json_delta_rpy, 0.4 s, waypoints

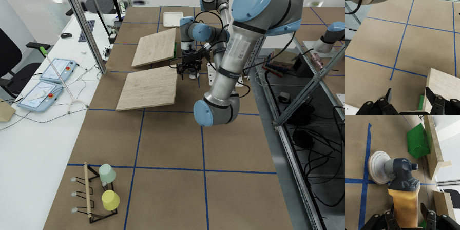R 284 -67 49, 78 26 -58, 61 -8 79, 66. L 304 325 253, -9 33 -94, 97 25 -1, 83. Camera 374 1121 1000, 3 -57 -82, -100 -3 -1

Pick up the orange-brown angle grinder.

{"right": {"position": {"x": -13.3, "y": -11.0, "z": 1.6}, "rotation": {"roll": -2.4, "pitch": 15.7, "yaw": 8.1}, "grip": 0.83}, "left": {"position": {"x": -0.1, "y": 0.0, "z": 0.0}}}
